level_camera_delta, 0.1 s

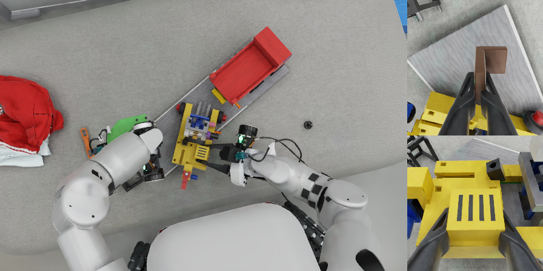R 8 972 48, -93 32 19, 22 7 97, 30. L -120 947 64, -11 99 -1, -22 -2 98, 6. Camera 1023, 1 100 9, 100 -1 0

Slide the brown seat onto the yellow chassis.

R500500500500500500470 L504498498500502500494
